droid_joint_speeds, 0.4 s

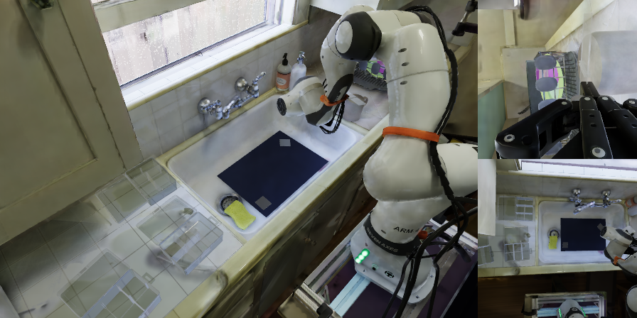R joints -33 45 7 -108 -101 103 62, 454 -493 115, -22 -96 -19, 4 19 -98, 1. Camera -49 565 868, 51 -46 -73, -67 -74 0

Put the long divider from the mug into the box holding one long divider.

[0.04, -0.27, 0.10, -0.26, 0.18, 0.00, -0.02, 1.00]
